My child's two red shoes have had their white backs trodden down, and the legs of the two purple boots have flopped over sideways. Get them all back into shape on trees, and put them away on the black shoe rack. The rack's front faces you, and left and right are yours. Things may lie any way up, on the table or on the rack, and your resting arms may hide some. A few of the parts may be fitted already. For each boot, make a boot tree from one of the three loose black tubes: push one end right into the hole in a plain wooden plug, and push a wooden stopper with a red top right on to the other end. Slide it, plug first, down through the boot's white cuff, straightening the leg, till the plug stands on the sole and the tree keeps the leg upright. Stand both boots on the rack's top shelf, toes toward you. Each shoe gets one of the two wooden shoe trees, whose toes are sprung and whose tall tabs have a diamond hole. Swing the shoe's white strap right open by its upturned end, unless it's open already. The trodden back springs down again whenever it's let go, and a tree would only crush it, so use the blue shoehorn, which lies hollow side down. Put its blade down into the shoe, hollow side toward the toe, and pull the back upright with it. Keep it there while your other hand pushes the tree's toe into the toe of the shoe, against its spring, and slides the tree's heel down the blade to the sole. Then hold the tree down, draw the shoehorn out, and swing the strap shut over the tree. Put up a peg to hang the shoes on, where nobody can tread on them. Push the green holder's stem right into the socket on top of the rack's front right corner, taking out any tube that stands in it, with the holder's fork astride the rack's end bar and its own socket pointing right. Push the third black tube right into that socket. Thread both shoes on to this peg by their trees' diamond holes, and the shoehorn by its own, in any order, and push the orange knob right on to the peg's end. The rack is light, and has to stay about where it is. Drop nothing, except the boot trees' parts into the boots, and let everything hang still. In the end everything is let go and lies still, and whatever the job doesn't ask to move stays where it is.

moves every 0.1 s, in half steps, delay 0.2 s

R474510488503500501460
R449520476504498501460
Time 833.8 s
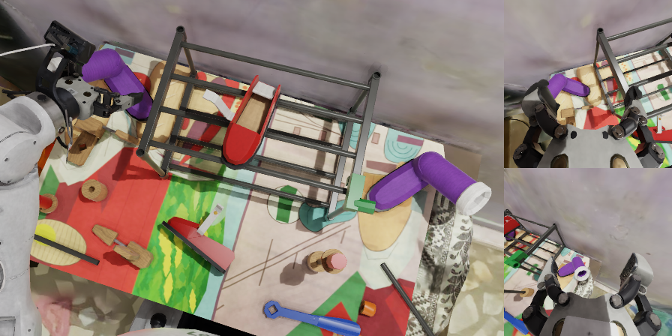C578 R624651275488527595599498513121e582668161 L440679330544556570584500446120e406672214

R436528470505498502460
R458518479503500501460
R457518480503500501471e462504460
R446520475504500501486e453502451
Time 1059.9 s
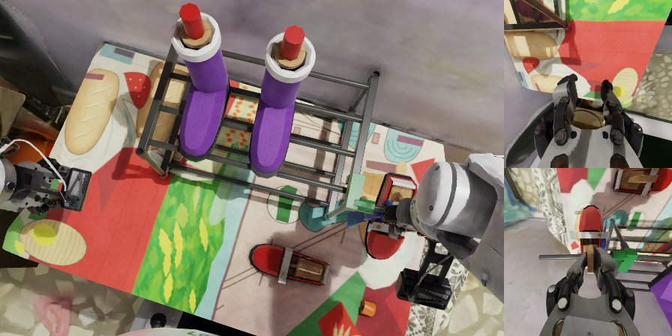C578 R567679263505600498403505522011e580557212 L415702280534594508479516404039e358597222

hold
hold
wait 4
R500500500502500499521
R500500500502500499521
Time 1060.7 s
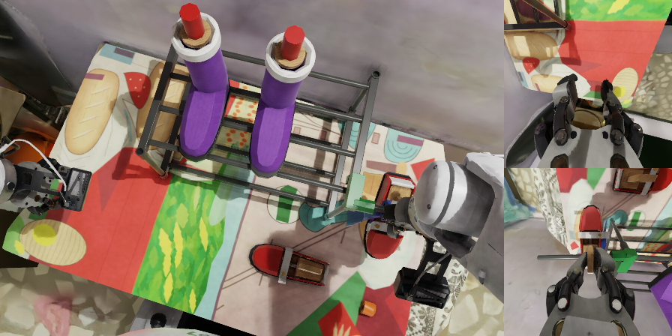C578 R566679264505600498403505522011e580558212 L415702280534594508479516404039e358597222

R499500498500500500516
hold
hold
hold
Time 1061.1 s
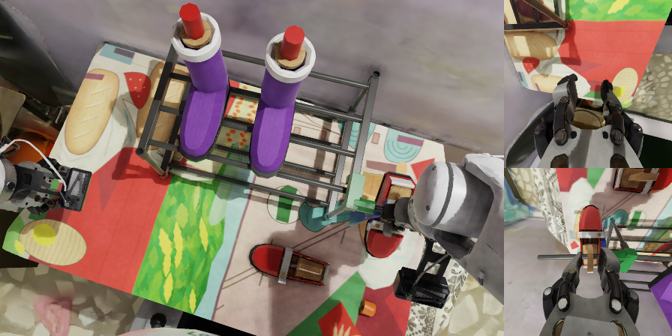C578 R566679264505600499403505522030e580557211 L415702280534594508479516404039e358597222

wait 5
R500468500
R498434501
R488442496501514502500
R478468485499528504500
R473496473498534507500
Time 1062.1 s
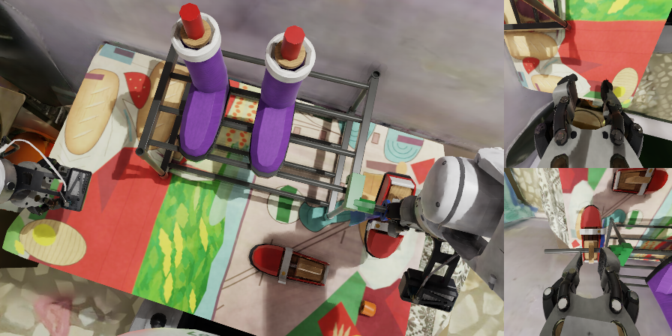C578 R566670263504600498404505527030e580554208 L415702280534594508479516404039e358597222

R474508475500534506500
R473516473498534507500
R473518473496534508500
R474524475496534508500
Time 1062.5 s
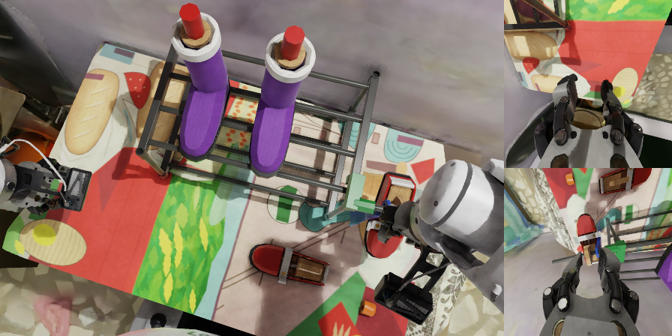C578 R561671258499600497414501551030e581554205 L415702280534594508479516404039e358597222

R472528476496534506500
R473530478496534506500e490502514
R474532480496534508500e487500517
R480536480498536505500
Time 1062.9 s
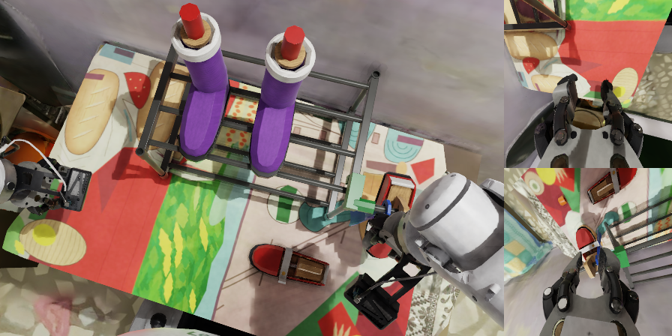C578 R555676254493600497430497572030e583556206 L415702280534594508479516404039e358597222

R477538478496536506500
R477540478496534506500
R476540481496534506500
R476542481495534504500
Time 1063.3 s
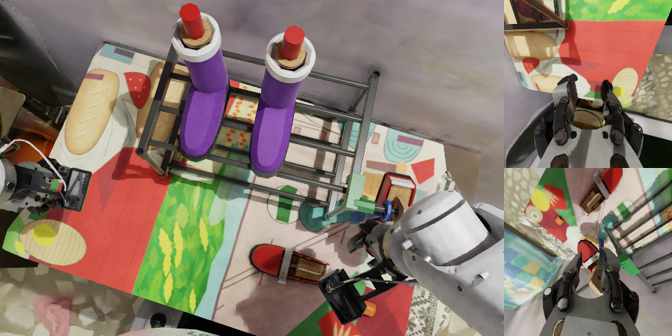C578 R550682251487599499452495588030e582557209 L415702280534594508479516404039e358597222

R477544483495534504500
R476544481496534506500
R476544481496536506500e518534526
R475544479494536506500e520538525
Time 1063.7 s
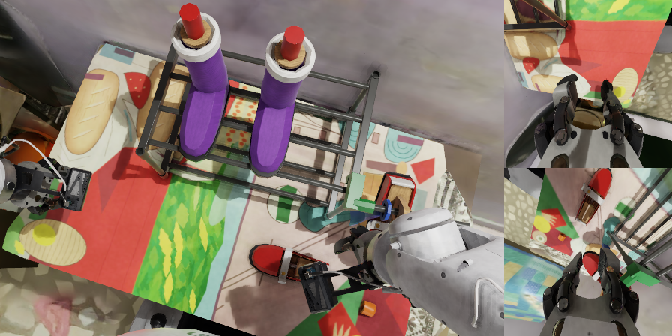C578 R546689249484599500474495596030e582560214 L415702280534594508479516404039e358597222

R472544480495534508500
R475540484496532508500
R479534484496526506500
R483528487498520505500
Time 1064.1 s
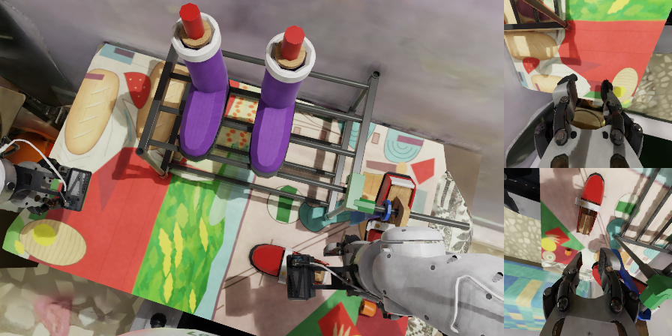C578 R542697246480598503500497600030e585567219 L415702280534594508479516404039e358597222

R488516491499510503500
R490514491499510503500
R490514495499512503500
R490516491497512503500
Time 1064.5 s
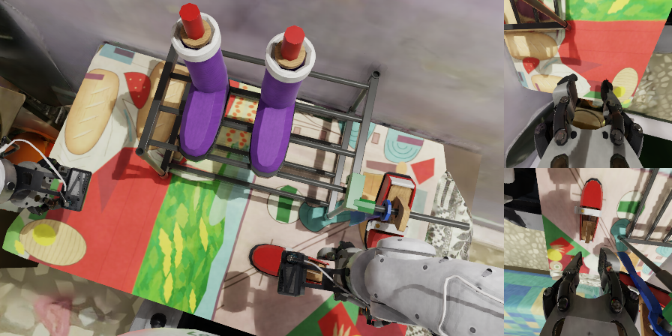C578 R539702244478597506514497599030e586572222 L415702280534594508479516404039e358597222

R490514495499510503500
R492514495498510501500
R491514493499510503500
R492510495499506503500e511518502
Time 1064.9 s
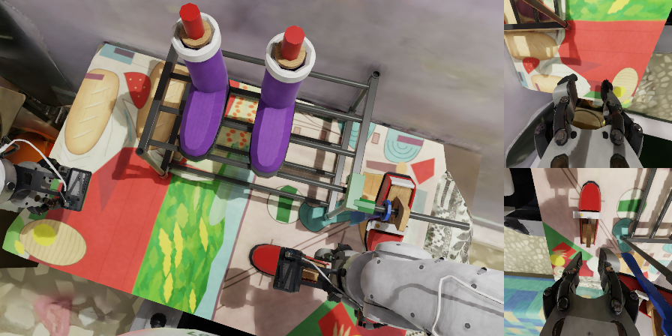C578 R537705244477597506522499597030e587574223 L415702280534594508479516404039e358597222

R494506496
R497502499
hold
hold
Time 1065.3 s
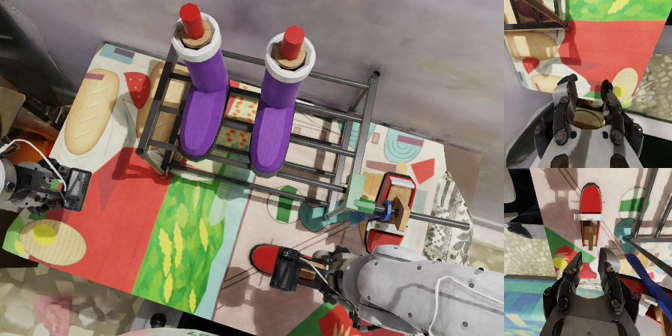C578 R536706243476597507525500597030e588577224 L415702280534594508479516404039e358597222

R494520502
R492534501
R489534498
R491526499
R492522501
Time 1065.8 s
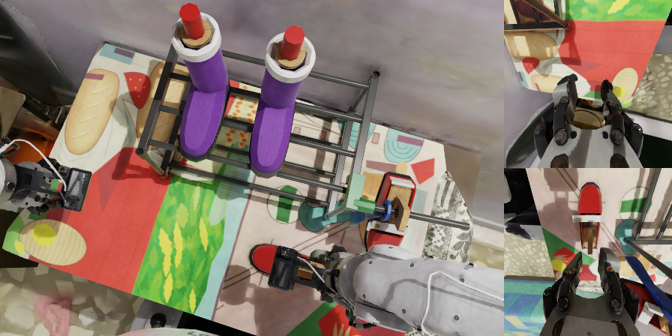C578 R535711243476597507525500597030e588580226 L415702280534594508479516404039e358597222

R494518502
R494514500
R494514502
R494516502
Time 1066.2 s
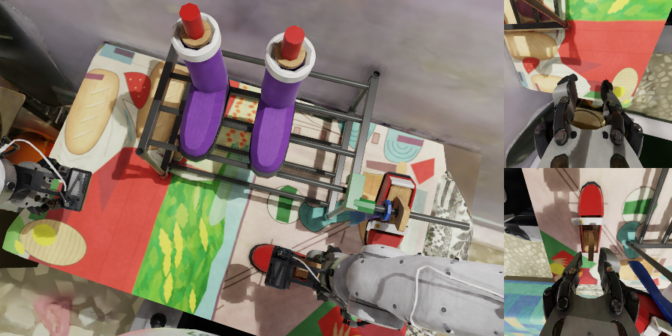C578 R534714243476597506525500597030e587584229 L415702280534594508479516404039e358597222

R494516502
R496512499
R497506499
R498502501
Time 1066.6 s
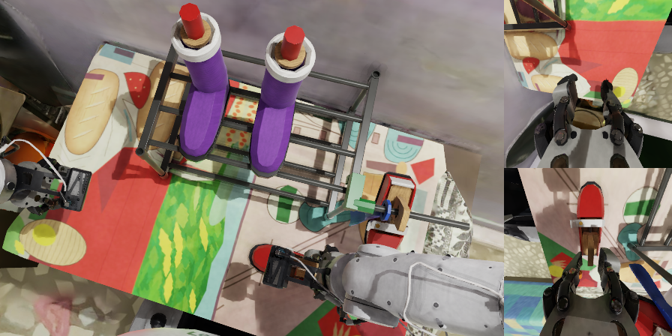C578 R534717243476597506525500597030e586586231 L415702280534594508479516404039e358597222

hold
hold
R498500501500502500470
R500500500500502500470
R500500500500500500483
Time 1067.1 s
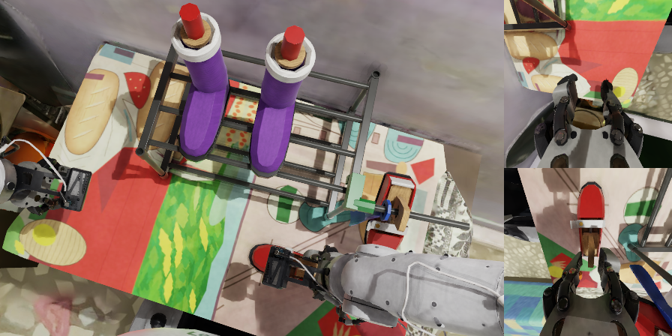C578 R533717243476597507526500597018e586587231 L415702280534594508479516404039e358597222

R500500500500500500491
R500500500500500500491
R500500500500500500491
hold
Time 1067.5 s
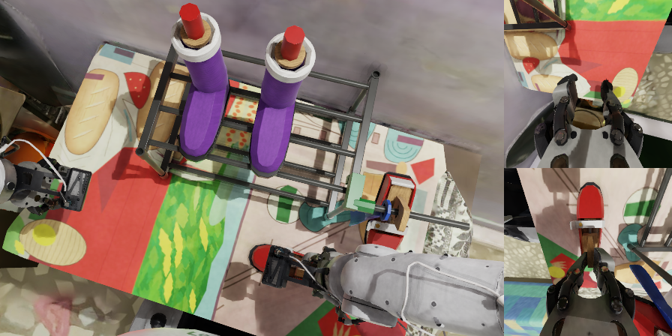C578 R533717243476597507526500597011e586586230 L415702280534594508479516404039e358597222

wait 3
R506474498499498498491
R511450496499496498491
R535448496501484496491
R559460492501476491491
R555472493501480491491
R552472492500480494491e514466463
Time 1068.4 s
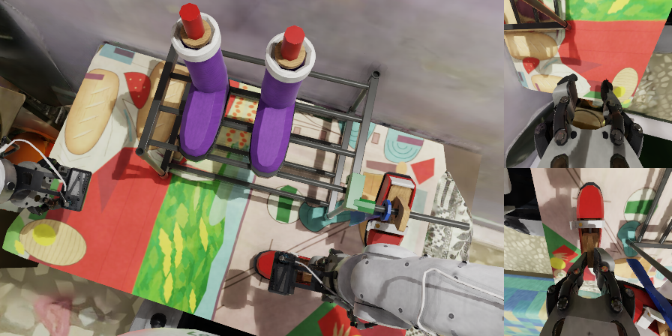C578 R538710241478597503517500599011e587579226 L415702280534594508479516404039e358597222

R559470487499474492491e516466456
R552476492502480493491
R552476492502478493491
R561472487499474492491
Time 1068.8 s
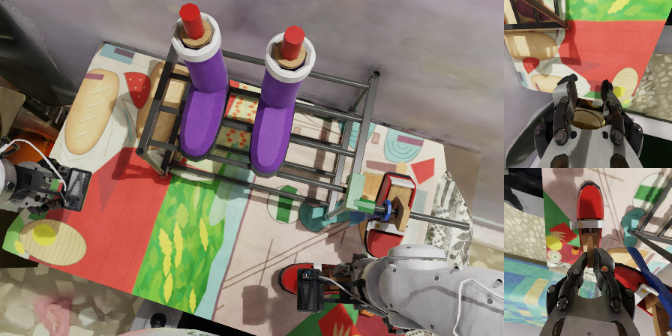C578 R550704239484599499498500600011e589571218 L415702280534594508479516404039e358597222

R552476492499480492491
R552476492502480493491
R561472487499474492491
R554476489499480492491
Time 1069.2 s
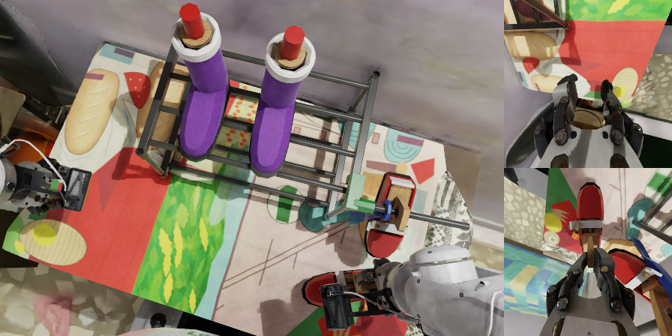C578 R561700236489599496479502598011e589565212 L415702280534594508479516404039e358597222

R552476492502480493491e512484457
R559472487499474492491e516482450
R549476489500480494491
R552474496502478493491
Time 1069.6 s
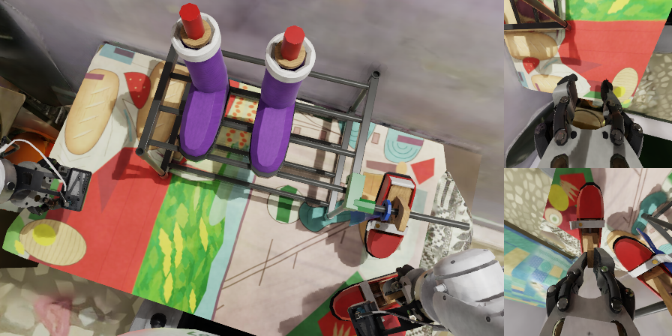C578 R573695233497600493462505592011e590561205 L415702280534594508479516404039e358597222

R560470495503470490491
R544478499502482493491
R538478505504480494491
R549474512505468492491
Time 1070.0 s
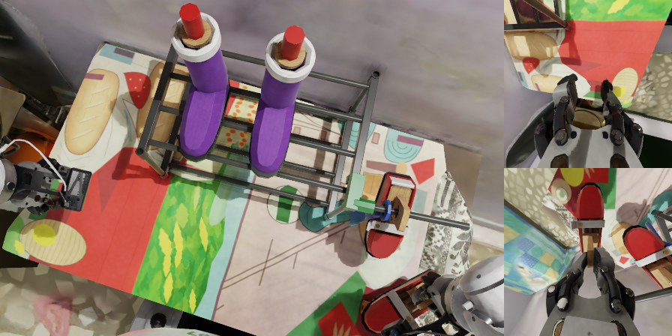C578 R582690232502600494447507585011e590557198 L415702280534594508479516404039e358597222

R554468525507466491491
R548468532510466492491
R540470541512466491491e494488479
R535472545512466493491e496492482
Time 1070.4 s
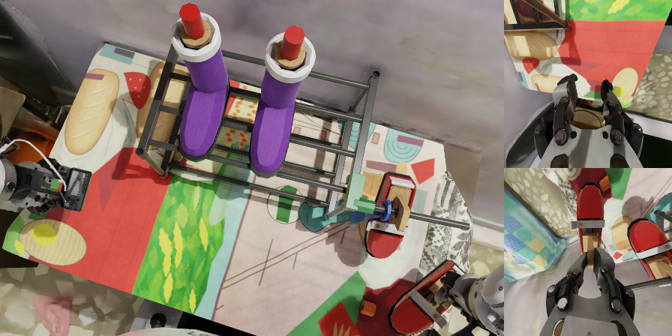C578 R590686235507600498430506571011e588555195 L415702280534594508479516404039e358597222

R528474554513466495491
R528474554513466495491
R525476553513468495491
R522478543511474496491
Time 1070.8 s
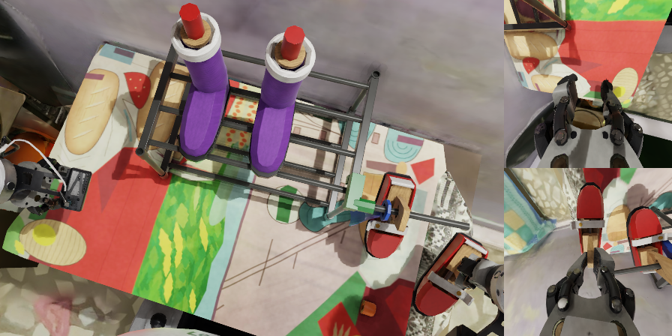C578 R596680245510599511412504548011e587553192 L415702280534594508479516404039e358597222

R517482534509480497491
R512488521505490496491
R509490518503492497491
R507490521504488499491
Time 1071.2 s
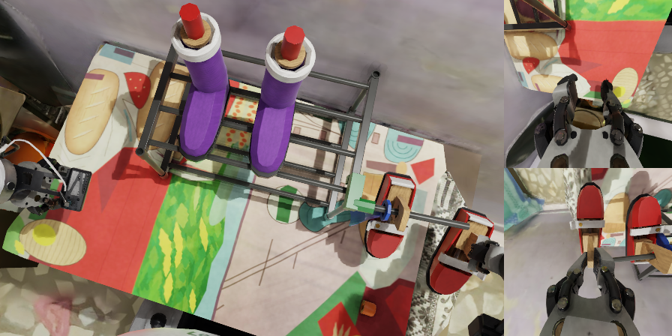C578 R599678252510598517407503535011e586552192 L415702280534594508479516404039e358597222

R507490521506488498491
R508492516506492498491
R508492516504492499491
R509492518504492499491
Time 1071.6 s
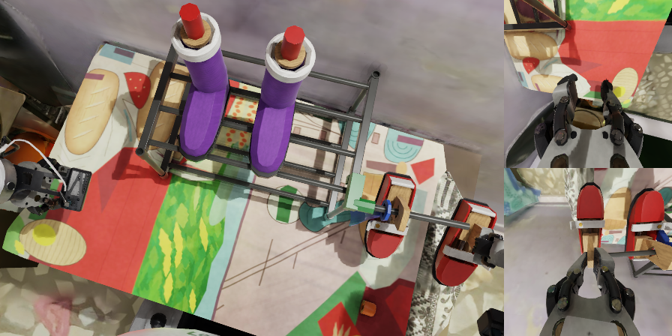C578 R600676255510597521404504528011e586552192 L415702280534594508479516404039e358597222

R508492516504492499491
R504494511504494499491
R502496506
R501498504
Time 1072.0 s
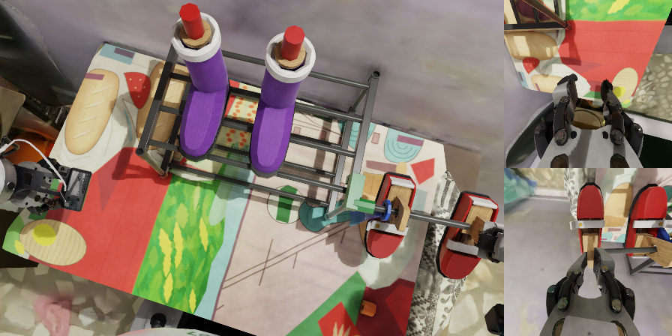C578 R601675258510597523403504522011e586552192 L415702280534594508479516404039e358597222

hold
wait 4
R491498505
R479500507501500502491
R481500507
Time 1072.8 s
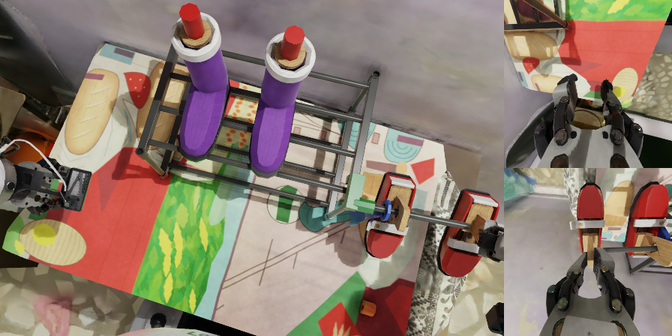C578 R601675258510597524403504523011e586552192 L415702280534594508479516404039e358597222

R484502504
R484504502
R480504503
R485504501
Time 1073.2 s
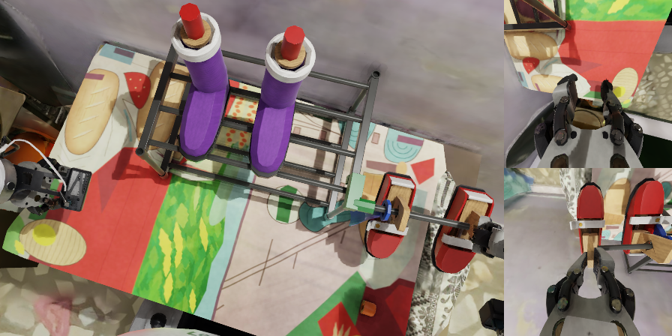C578 R598674260509596525403503523011e586552193 L415702280534594508479516404039e358597222

R487502500
R485502501
R482504502
R487504500
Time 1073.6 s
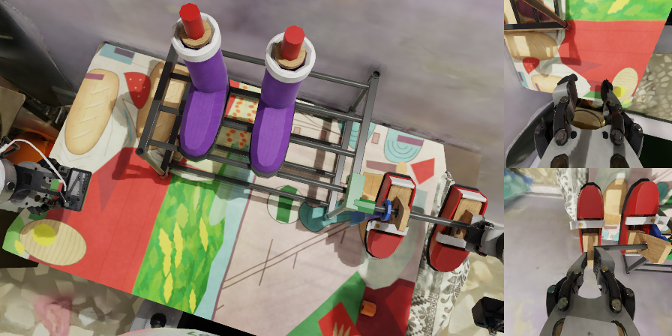C578 R595674260509597525403503523011e585552194 L415702280534594508479516404039e358597222

R493504498
R496502499
R497502499
hold
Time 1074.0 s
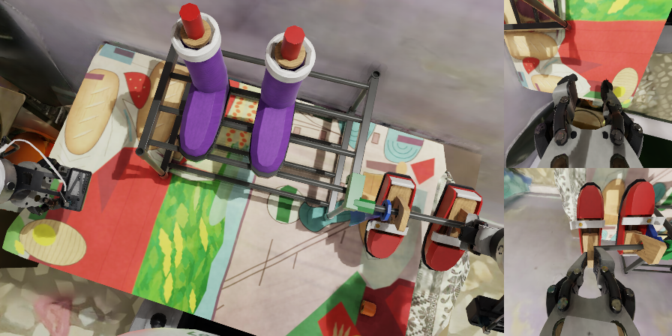C578 R594675260509597524403503522011e585552195 L415702280534594508479516404039e358597222

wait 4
R480502503
R467504508
R470504506
R478502504
R481502505
R479502506
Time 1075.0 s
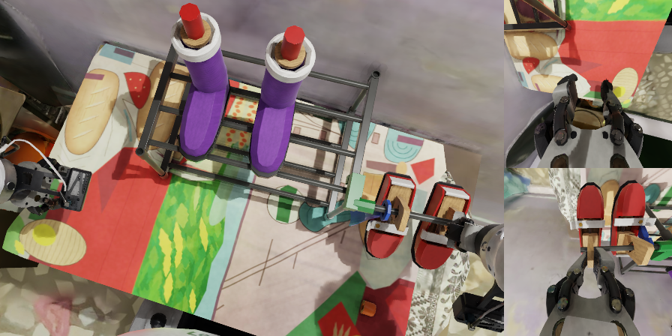C578 R589675261509597524403503523011e584552196 L415702280534594508479516404039e358597222

R482502504
R488502502
R488504502
R489504504
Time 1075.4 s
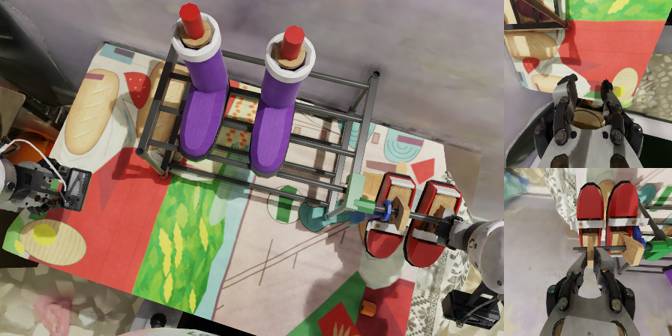C578 R585676262509597524403503522011e583552198 L415702280534594508479516404039e358597222

R485506505
R491504503
R496502501
hold
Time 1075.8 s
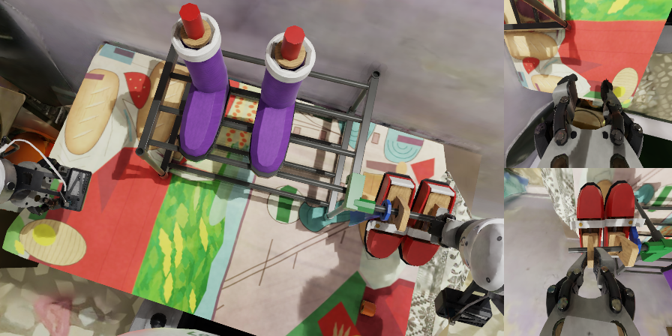C578 R583677263509597524403504522011e583552199 L415702280534594508479516404039e358597222

hold
hold
R498500501503498501521
R498500501503498501521
R501500497500500500516
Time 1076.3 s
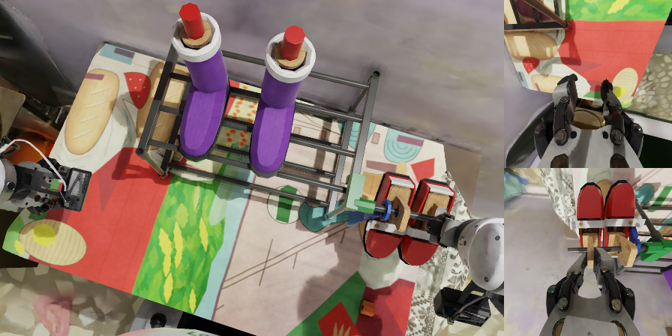C578 R583677263509596525402503522014e583553199 L415702280534594508479516404039e358597222

hold
hold
hold
hold
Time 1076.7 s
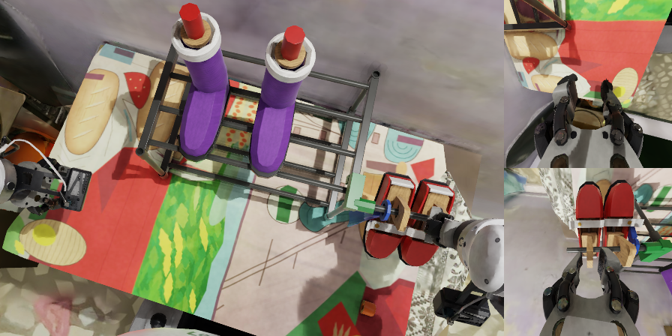C578 R583677263509596525402503522030e583552197 L415702280534594508479516404039e358597222

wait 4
R498478494 L528490496498498501495
R496454489 L557482492496498501495
R493442488 L575476490
R493464481498510505521 L576476492499504498500
R491490474495520508521 L575476490497502499500
R490502467493524509513 L575476490
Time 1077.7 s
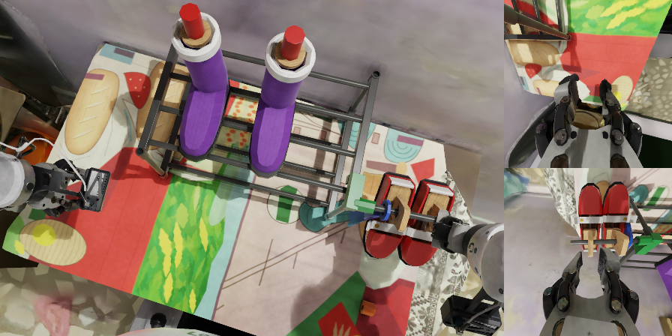C578 R582668260508597524403502524037e581549192 L427698277533594506480513403035e358599226

R490510467493524509500 L573476491497502499500
R491514469493524509500 L573476491
R490518472493522509500 L574476493497502499500
R490520472493522509500 L575474490
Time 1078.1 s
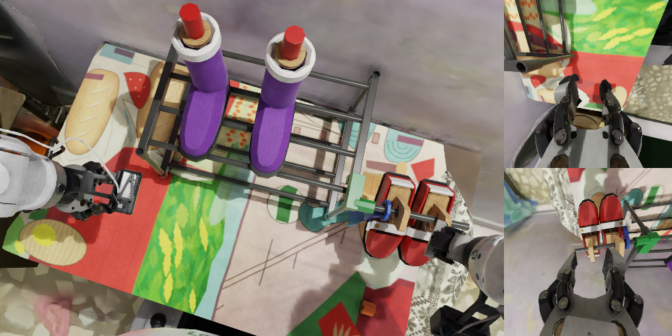C578 R581670253506598518409498541050e582549189 L441694276533594504481511402035e360603235

R491522469491524510500 L574474493497504499500
R490520467491524510500 L573476491
R489520470491524510500e523514494 L573476491498502501500
R488520468491524512500e525516493 L574476488
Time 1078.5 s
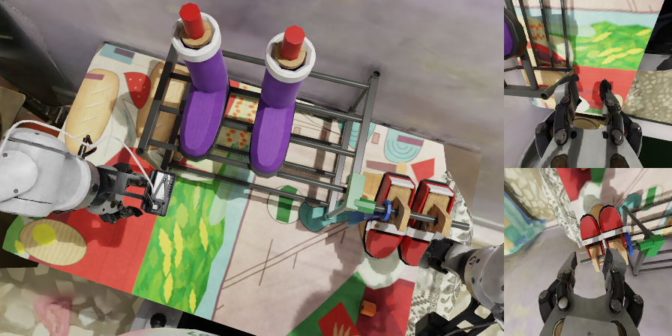C578 R579673248502599512417495556050e584550189 L455689274533594501480508402035e365607245

R487520471493522511500 L573474491497502499500e541536555
R491520469493522509500 L573476491e547538553
R491522469493524509500 L573478491497500499500
R491522469491524510500 L572478489496502499500
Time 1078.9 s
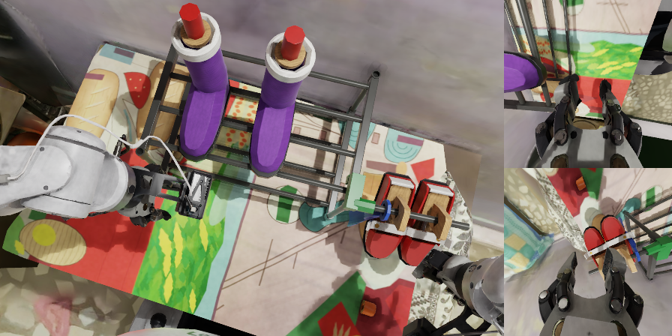C578 R578677242497600507428493569050e588552188 L470684272533594499480506402035e374612257

R489524470491524510500 L571476491
R490526472493524509500 L572476493497500499500
R489526470493524509500 L573476491
R490528472493524509500 L573480497497502499500
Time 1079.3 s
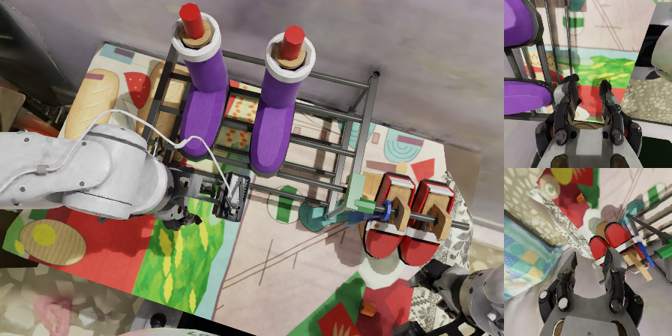C578 R576681236492600503442493581050e591555188 L484680269533594496480503402035e386616268

R491532474493524509500 L575484501497502497500
R490534472493524509500 L574486505
R491536474495526508500e530530500 L572492510497500497500
R489538476495526508500e532534501 L574496516496502495500e560490525
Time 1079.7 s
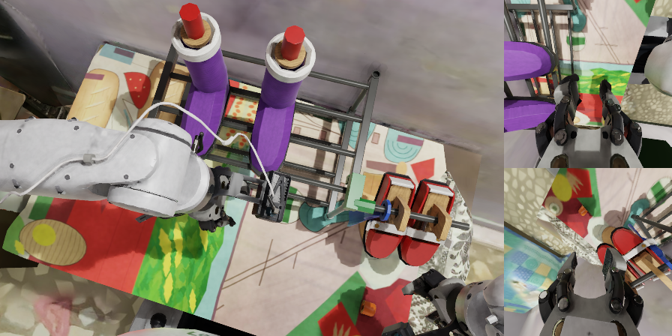C578 R575687231486599500457494590050e595559188 L498677269534594495480502402035e399618275

R488540479495524508500 L571500521497502492500e557488522
R491546480495524508500 L567506527499502492500
R492552484494526506500 L565514532497502492500
R492554484496528506500 L563518535497502492500
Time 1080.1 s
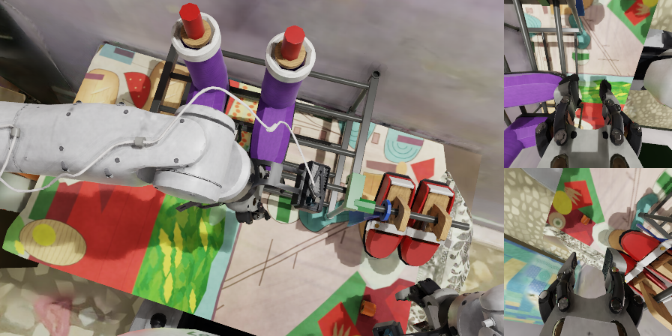C578 R573695227481598500474495597050e600565189 L513677273538592492479500402035e411618280

R491556486498526505500 L562520535497502492500
R493562488495526504500 L562520535497502491500
R492564490495526504500e536570504 L562520535497502491500
R490568491498528505500e537576497 L535512521
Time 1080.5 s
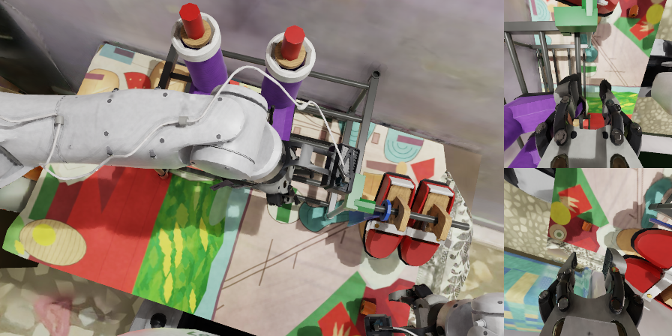C578 R572706225479598502494497600050e606575191 L526680280544589489476500403035e419620281

R488568491498530505500 L511504507
R491560488497524503500
R493534492497514503500
R495528493497512503500
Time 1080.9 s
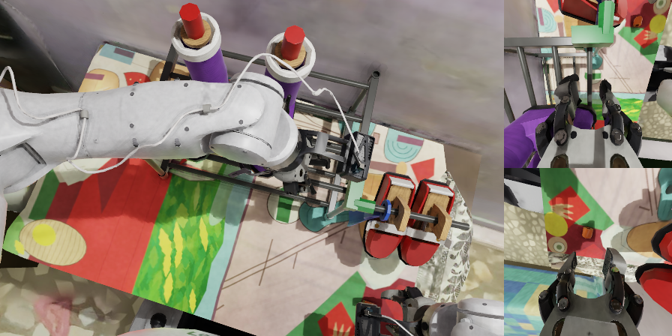C578 R571719224478597505512498599050e611587192 L530681283546588489476500403035e424622281

R497530499501512502500
R498532494499512503500
R496526495499510503500
R497520499500510500500
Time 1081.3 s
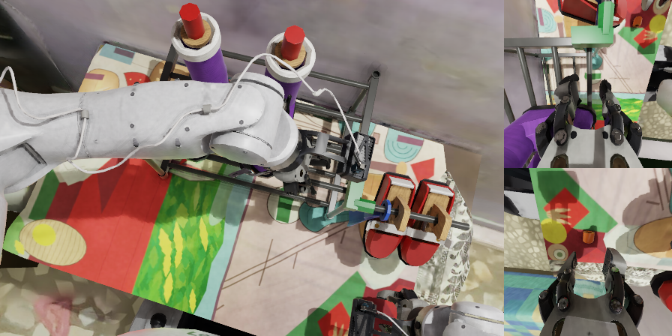C578 R571724223477597506520499598050e613593192 L530681283546588489476500403035e424622281

R497516497498508501500
R497516497498506501500
R499516498501506502500e505518492
R499514498501506502500e505518492
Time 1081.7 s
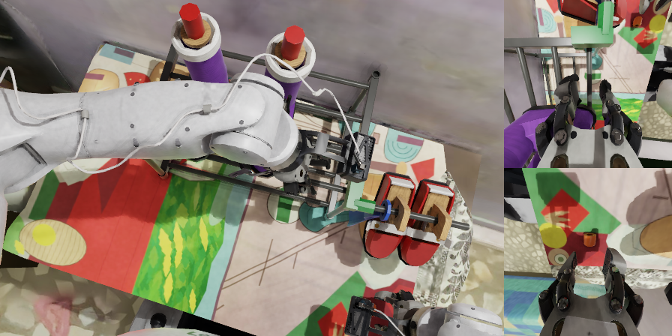C578 R570728222477597507525499597050e614597193 L530681282546588488476500403035e424622281

R499512498498506501500
R498508501
hold
hold
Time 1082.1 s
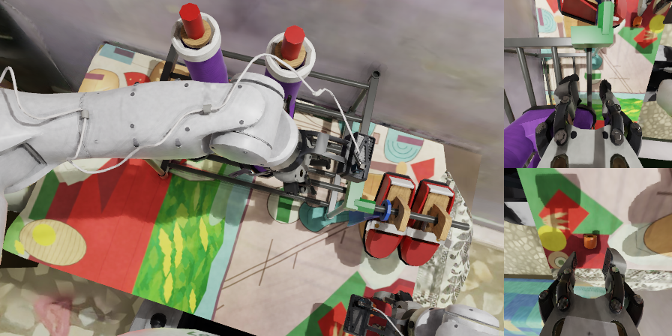C578 R570730222476597507528500596050e614599192 L530681282546588488476500403035e424622281

hold
hold
R496518501 L508516497
R492532503 L516530496
R491532499 L515532495
